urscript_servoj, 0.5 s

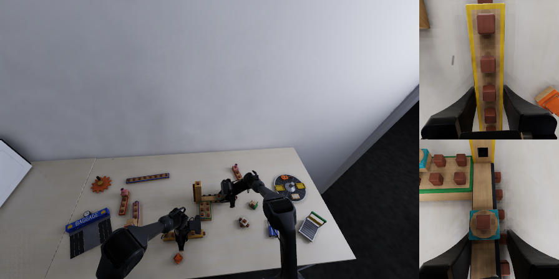R joints 9 133 -87 48 55 -112, 416 -99 18, -2 61 -79, 100 3 0, 43. L joints -41 107 -53 -3 41 48, 225 105 19, -1 0 -100, -100 -6 1, 35. Camera -40 7 971, 69 -4 -72, -3 -100 2
servoj([0.1596, 2.3282, -1.5240, 0.8308, 0.9611, -1.9551]) # right
rq_move(146) # right
servoj([-0.7076, 1.8734, -0.9175, -0.0466, 0.7181, 0.8398]) # left
rq_move(165) # left

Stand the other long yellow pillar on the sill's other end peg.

servoj([0.1611, 2.3162, -1.5284, 0.8235, 0.9701, -1.9380]) # right
rq_move(179) # right
servoj([-0.7056, 1.8372, -0.9401, -0.0497, 0.7712, 0.8310]) # left
rq_move(134) # left
